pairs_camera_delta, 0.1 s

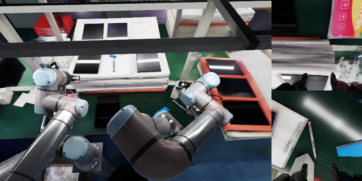R 296 45 994, -19 31 93, -81 48 -33, 51. L -377 -72 908, -4 -7 100, -100 4 -4, 50. Camera 972, 1 -56 -83

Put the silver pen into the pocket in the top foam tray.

R: position x=+31 y=+18 z=+16 rotation rx=+0.9 ry=-6.0 rz=-7.6 grip=+5 | L: position x=+0 y=+0 z=+0 grip=+1
